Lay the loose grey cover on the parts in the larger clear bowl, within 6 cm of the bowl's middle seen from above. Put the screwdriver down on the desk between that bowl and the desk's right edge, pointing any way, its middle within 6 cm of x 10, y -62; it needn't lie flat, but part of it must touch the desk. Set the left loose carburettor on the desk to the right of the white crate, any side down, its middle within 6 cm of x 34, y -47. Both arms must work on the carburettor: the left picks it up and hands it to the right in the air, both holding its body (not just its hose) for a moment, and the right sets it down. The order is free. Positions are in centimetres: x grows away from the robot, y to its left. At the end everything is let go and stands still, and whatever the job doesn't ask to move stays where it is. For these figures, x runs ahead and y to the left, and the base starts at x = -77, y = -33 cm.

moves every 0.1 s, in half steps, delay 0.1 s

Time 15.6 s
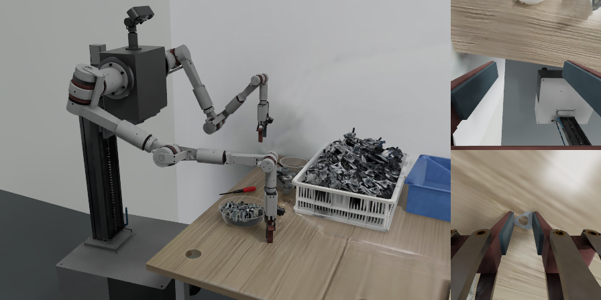C520 R536717612500600500503500400025e449635622 L543682790501600499471499404079e486661815 E500554

R501450502
R501426502
R497408516
R489396529
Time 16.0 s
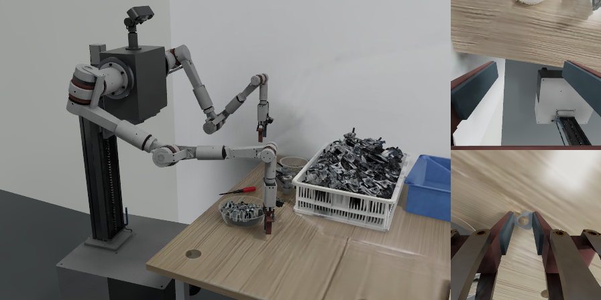C520 R534700614499600500503500400025e449636622 L543682790501600499471499404079e486661815 E500554

R474422560500492500490
R462450587500486500490
R453476600501486497490e475550557
R451494605501486497490e469552563
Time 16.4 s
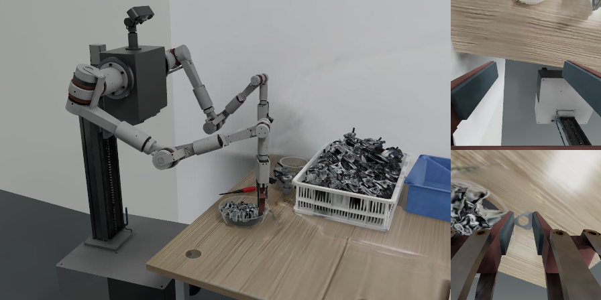C520 R527690629500600499510499401025e446641628 L543682790501600499471499404079e486661815 E500554

R448504608502486499490
R449504606500486500490
R462522580500488500490
R473542558500492500490
